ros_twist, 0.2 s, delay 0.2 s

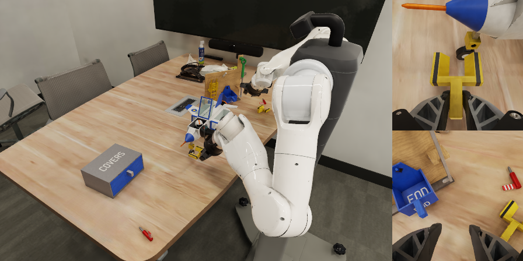R 332 -419 118, 42 -55 -72, -89 -40 -21, 34. L 316 107 77, 55 -25 -80, -14 -97 21, 12. Camera -65 823 744, 42 -71 -56, -86 -51 0

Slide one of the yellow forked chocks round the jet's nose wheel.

right_twist: {linear: {x: -0.063, y: -0.033, z: -0.044}, angular: {x: 0.13, y: 0.18, z: -0.57}}
right_gripper: {position: 0.033}
left_twist: {linear: {x: 0.033, y: -0.050, z: -0.107}, angular: {x: 0.40, y: -0.27, z: 0.36}}
left_gripper: {position: 0.000}
